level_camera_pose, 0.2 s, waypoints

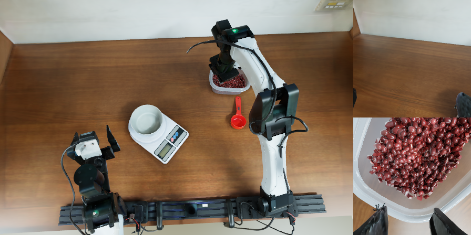R 161 762 493, -3 100 9, 47 9 -88, 33. L -267 689 240, -29 14 95, 96 0 29, 95. Camera 864, 0 92 39, 100 0 0
R540691373497600509547509412033 L433672310471514595596500529095

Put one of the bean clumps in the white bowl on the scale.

R543695374498600506546506411032 L433670310471511595596500529095
